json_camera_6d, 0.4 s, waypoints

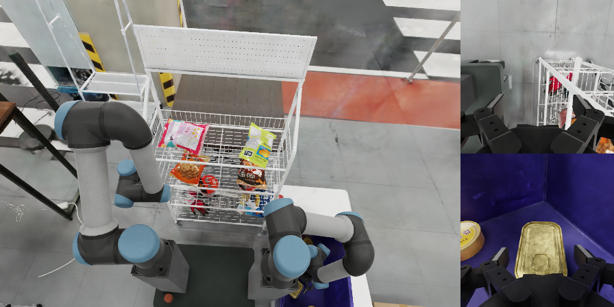R 408 817 1494, -55 83 6, -77 -53 34, 85. L -438 193 1288, 1 47 88, 3 -88 47, 85. Camera 1943, 3 -57 -82
{"right": {"position": [0.408, 0.817, 1.494], "rotation": [-0.314, -0.144, -0.938, -0.773, -0.535, 0.341], "gripper": 0.085}, "left": {"position": [-0.438, 0.193, 1.288], "rotation": [-1.000, -0.025, 0.020, 0.031, -0.884, 0.466], "gripper": 0.085}}

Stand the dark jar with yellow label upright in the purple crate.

{"right": {"position": [0.428, 0.677, 1.392], "rotation": [-0.411, 0.117, -0.904, -0.771, -0.575, 0.276], "gripper": 0.085}, "left": {"position": [-0.438, 0.193, 1.288], "rotation": [-1.000, -0.025, 0.020, 0.031, -0.884, 0.466], "gripper": 0.085}}
